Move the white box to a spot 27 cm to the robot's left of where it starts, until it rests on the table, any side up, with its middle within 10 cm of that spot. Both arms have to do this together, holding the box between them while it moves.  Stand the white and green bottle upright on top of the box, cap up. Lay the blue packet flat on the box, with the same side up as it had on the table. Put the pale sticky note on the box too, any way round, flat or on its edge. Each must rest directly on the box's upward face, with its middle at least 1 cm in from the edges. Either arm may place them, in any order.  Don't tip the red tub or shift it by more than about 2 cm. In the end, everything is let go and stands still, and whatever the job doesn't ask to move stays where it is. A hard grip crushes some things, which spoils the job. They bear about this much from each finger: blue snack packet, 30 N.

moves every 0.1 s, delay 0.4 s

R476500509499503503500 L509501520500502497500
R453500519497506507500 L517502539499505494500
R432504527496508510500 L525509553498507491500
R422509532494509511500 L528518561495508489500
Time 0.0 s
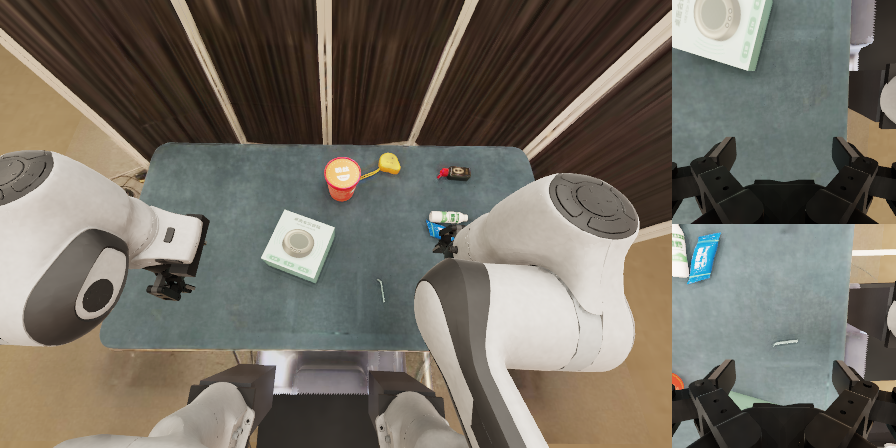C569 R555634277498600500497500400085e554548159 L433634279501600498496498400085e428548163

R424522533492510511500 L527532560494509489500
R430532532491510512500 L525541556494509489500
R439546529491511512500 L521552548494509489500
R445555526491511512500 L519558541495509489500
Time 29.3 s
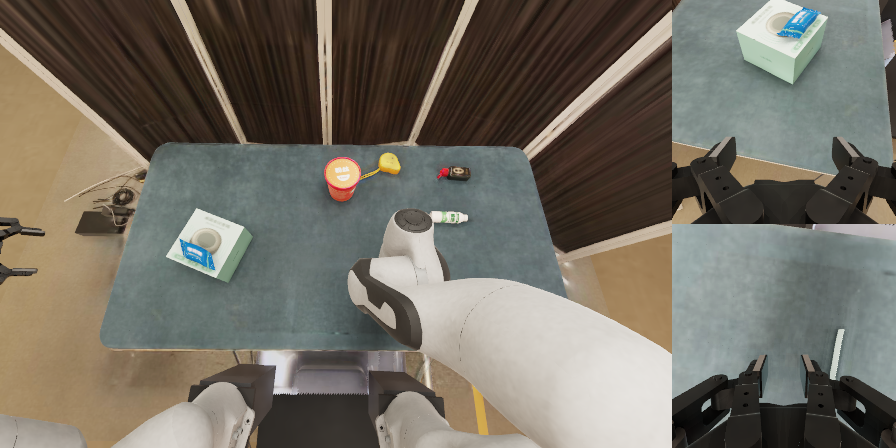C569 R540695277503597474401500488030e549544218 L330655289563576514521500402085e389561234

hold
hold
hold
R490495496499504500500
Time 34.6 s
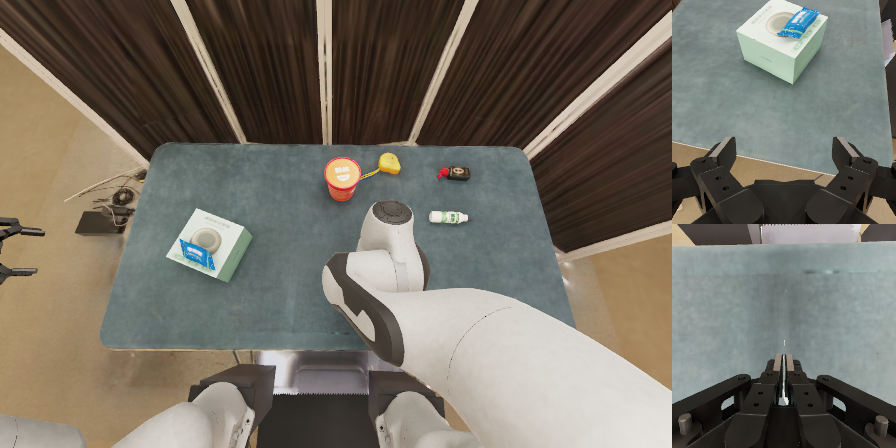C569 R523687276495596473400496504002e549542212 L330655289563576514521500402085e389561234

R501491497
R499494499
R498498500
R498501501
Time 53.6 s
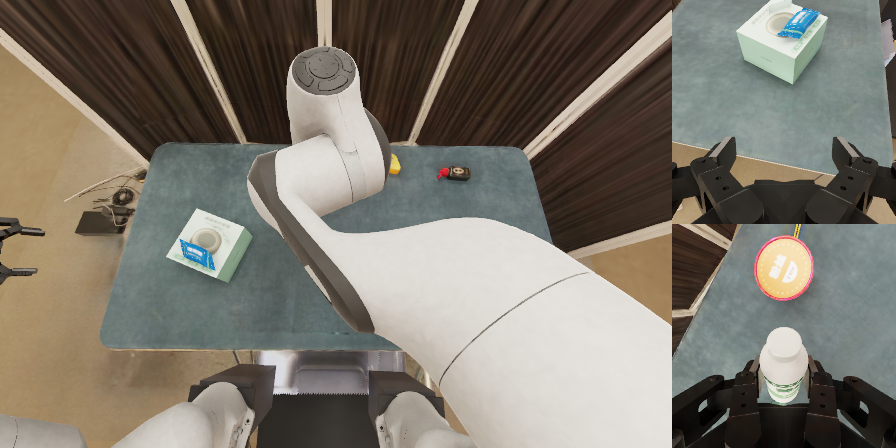C569 R487633334492597524559524423034e545544217 L330655289563576514521500402085e389561234

R410505490508489487490
R409505489508489487490
R408504489508490487490
R410508489508490486490
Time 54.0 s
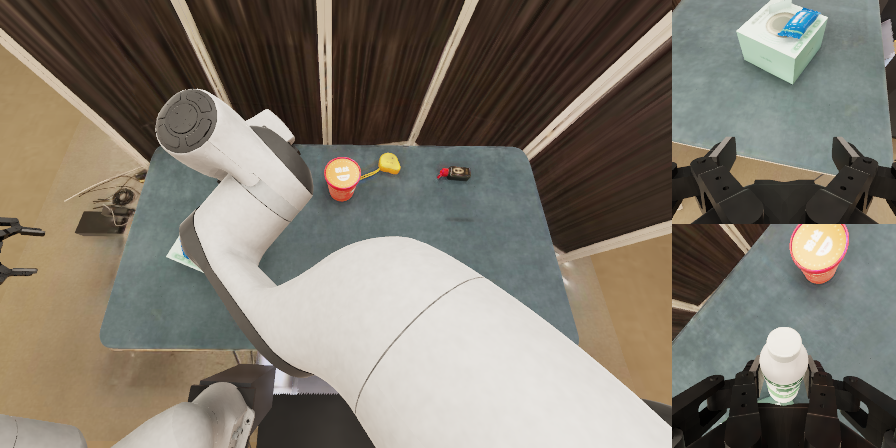C569 R463633328503593536571523433034e538546220 L330655289563576514521500402085e389561234

R412512490508489486490
R421524491508489486490
R430534493508489486490
R445550496508489486490
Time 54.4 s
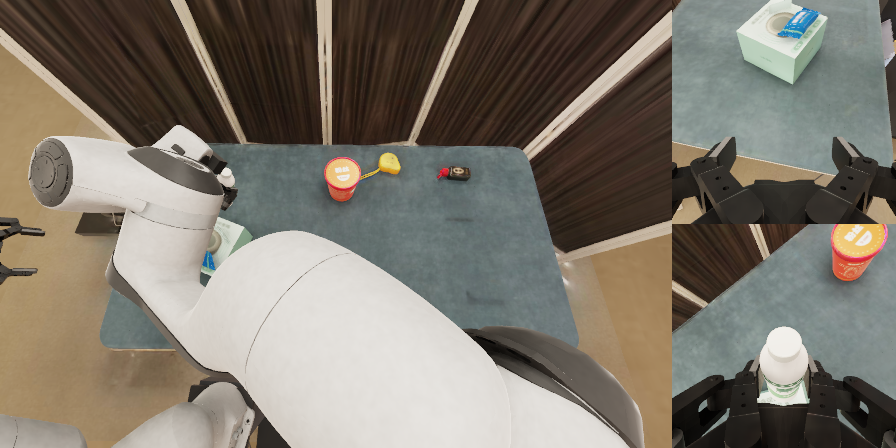C569 R437633324513588546580518443034e526554228 L330655289563576514521500402085e389561234

R455561497508489486490
R469568498508490487490
R478571498507491488490
R486556498504494492490
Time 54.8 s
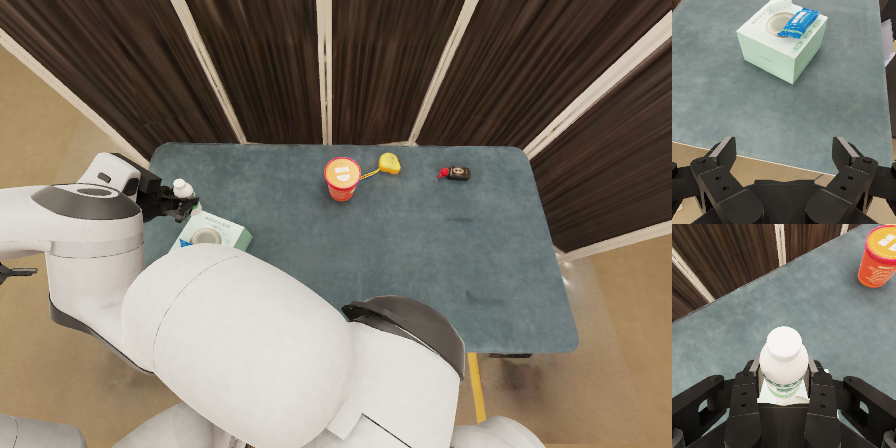C569 R415639320520580556588510454034e510566233 L330655289563576514521500402085e389561234

R490541498502495496490
R491522499501496499490
R492510499500497500490
R492505498500497501490
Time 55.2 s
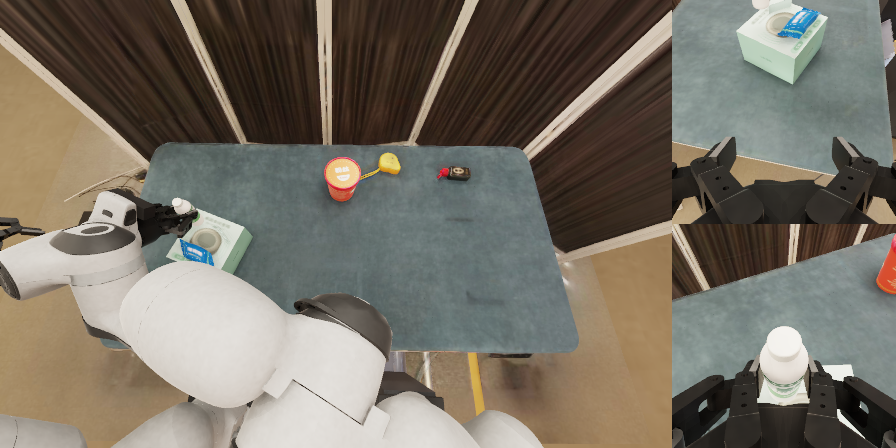C569 R408660319526572564592501462034e498579235 L330655289563576514521500402085e389561234

R492505497499497501490
R492505496499497501490
R492505496499497501490
R492505495499497501490
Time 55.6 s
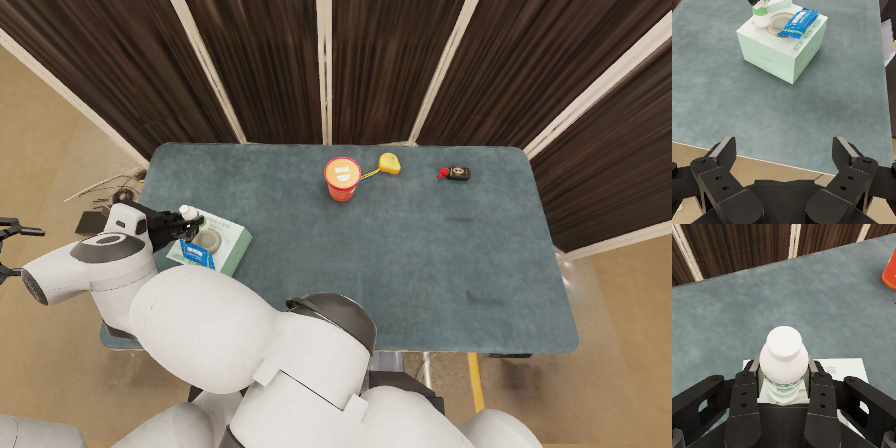C569 R407667320527570566593499462034e495584235 L330655289563576514521500402085e389561234

R492505495499497501490
R493505495499497500490
R495505496
R496505496
R498505497
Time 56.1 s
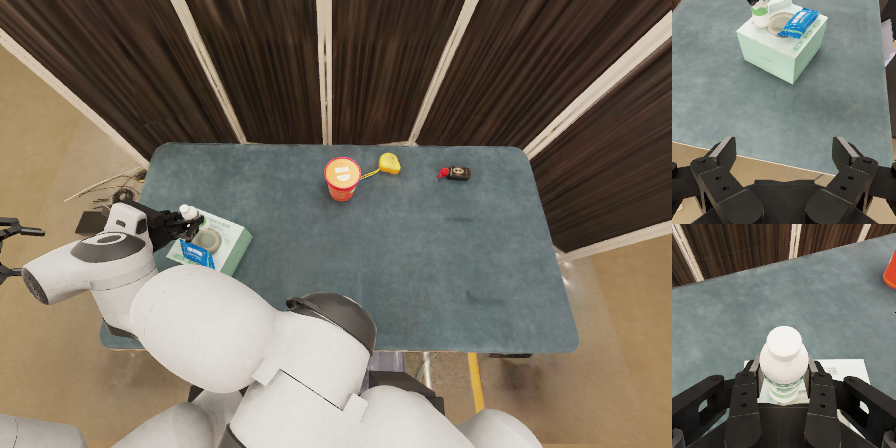C569 R407667320527570566593500463034e495585235 L330655289563576514521500402085e389561234

R498505498
R499505498
R499504498
R499504498
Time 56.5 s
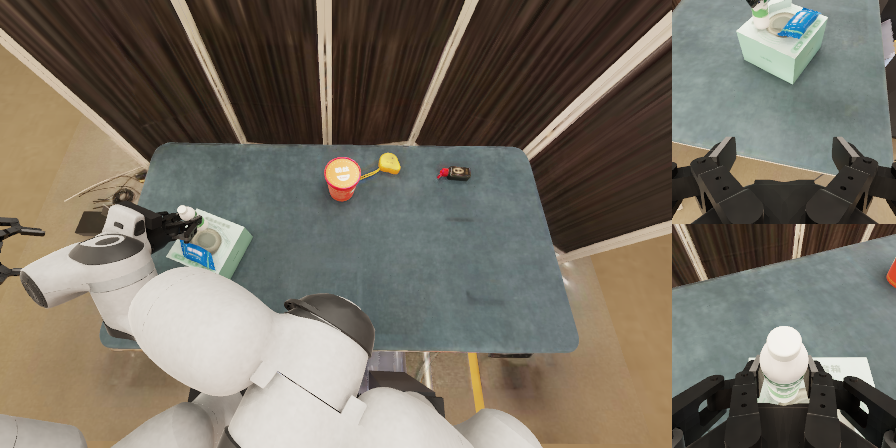C569 R405667319526570567593500464034e495585235 L330655289563576514521500402085e389561234

R499504498
R500504498
R500504498
R500504498
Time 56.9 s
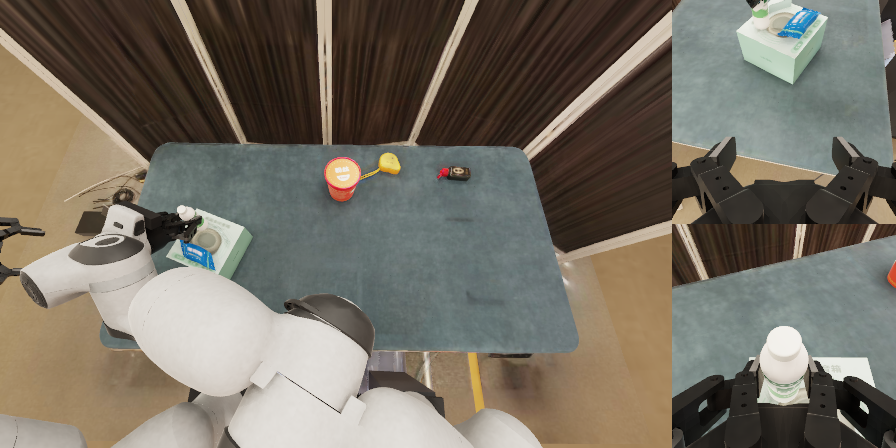C569 R405668319525570567594500465034e495585235 L330655289563576514521500402085e389561234

R500504498
R500504498
R500504498499500501530
R500504498499500501530
R500504498499500501530
R503501499500501500520
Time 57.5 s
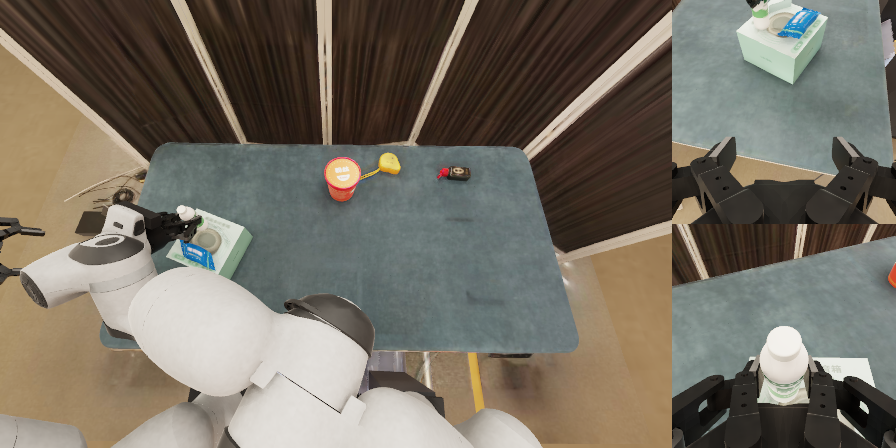C569 R405668319525570567594499465034e494585235 L330655289563576514521500402085e389561234

R506494501500502500508
R505489502
R505488502
R505489501
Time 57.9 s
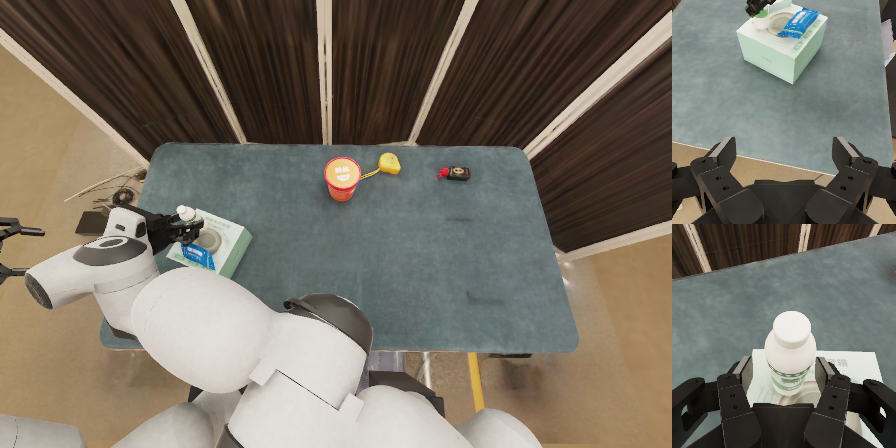C569 R404671318524571566594500467060e494586235 L330655289563576514521500402085e389561234

R506492500
R505497499
R504501498
R503504497
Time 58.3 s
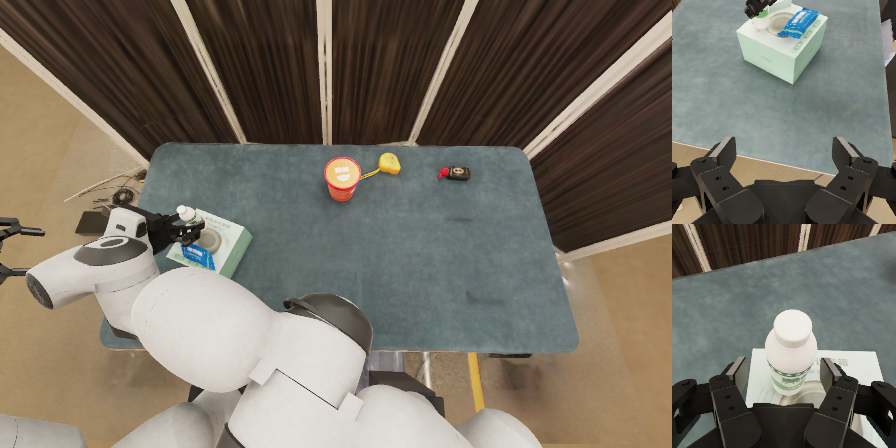C569 R404670319524571566594500467064e494586235 L330655289563576514521500402085e389561234

R497489483
R491473470
R485457458
R482447451
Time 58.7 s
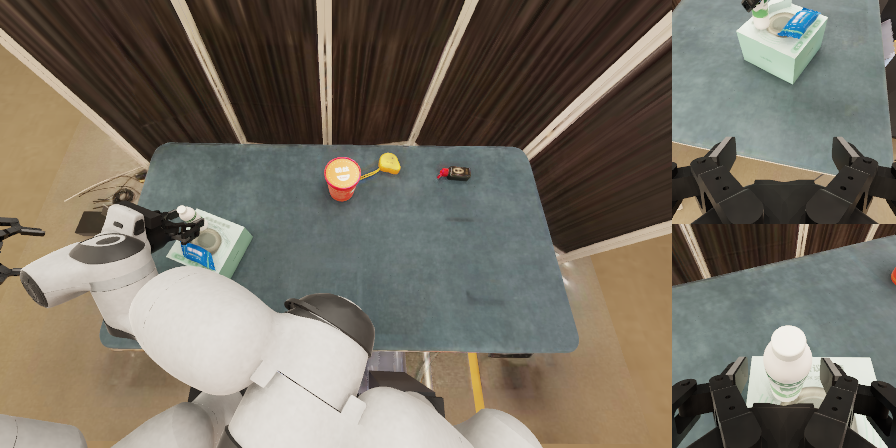C569 R405668319524571567594500465064e495585235 L330655289563576514521500402085e389561234

R487459463
R493476478
R499493493
R502504501
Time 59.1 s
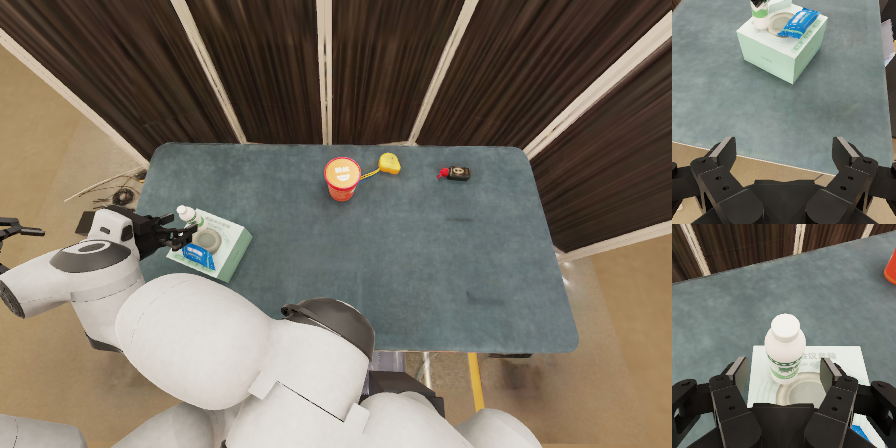C569 R402662312525572565593500464064e495582233 L330655289563576514521500402085e389561234

R502506503
R501504504
R499502503
R497501502
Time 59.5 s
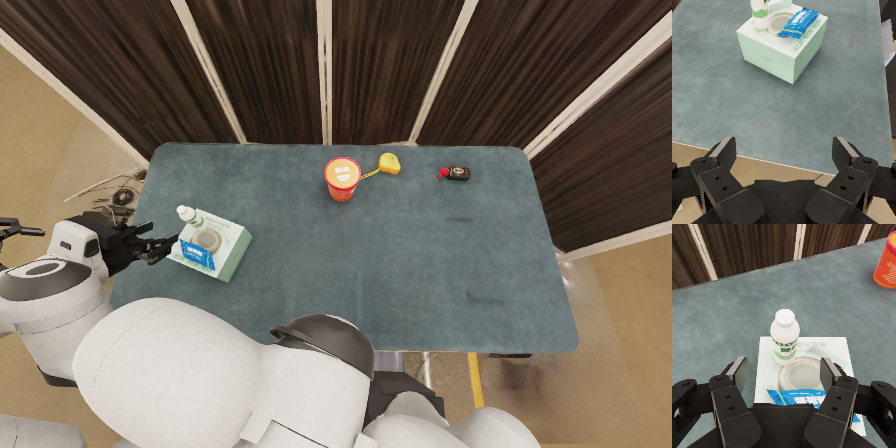C569 R399652304524571566594501465064e495577228 L330655289563576514521500402085e389561234

R496501501
R496501500
R496501500
R497501500
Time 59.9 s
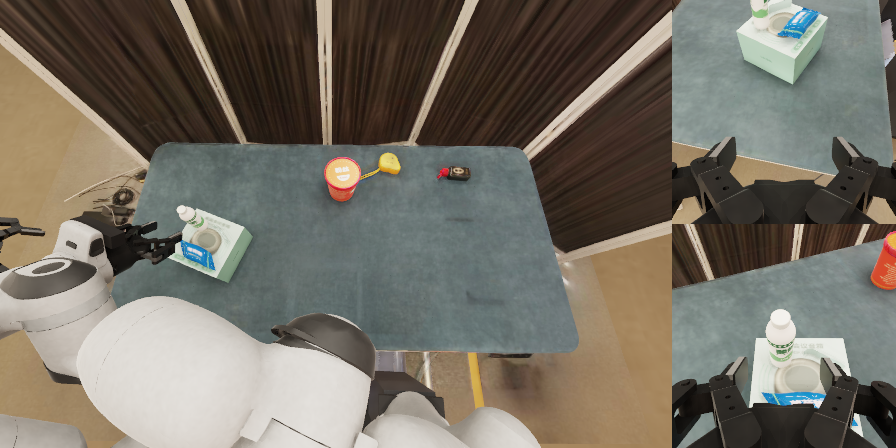C569 R401653305525571566593500464064e495577228 L330655289563576514521500402085e389561234

R497501500
R498501501
hold
hold
hold
